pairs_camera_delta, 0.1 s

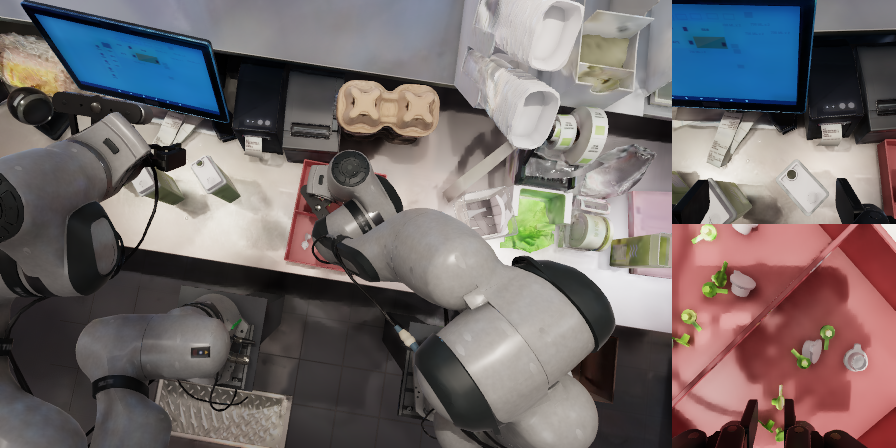R 26 -63 1079, 0 10 99, -57 -82 8, 23. L -322 -141 728, 5 -36 93, 99 16 1, 89. Camera 1104, 0 -11 -99

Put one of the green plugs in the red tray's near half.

R: position x=-3 y=-3 z=+14 rotation rx=-0.2 ry=+0.2 rz=+0.4
